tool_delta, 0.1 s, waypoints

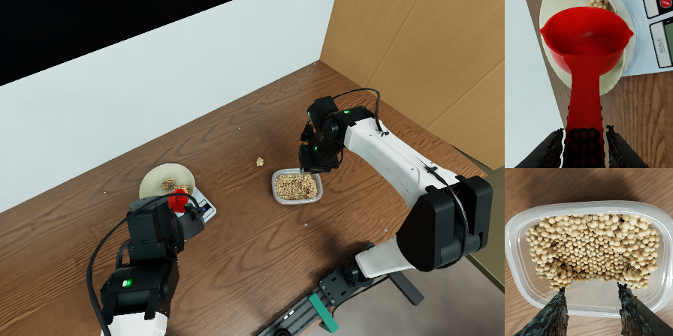R 167 625 311, -17 98 4, 98 17 5, 30. L -208 543 141, -32 75 58, 23 66 -72, 21. Camera 771, 1 89 45, 100 -1 0

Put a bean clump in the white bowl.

R530456506493503478501 L514533485496526479479
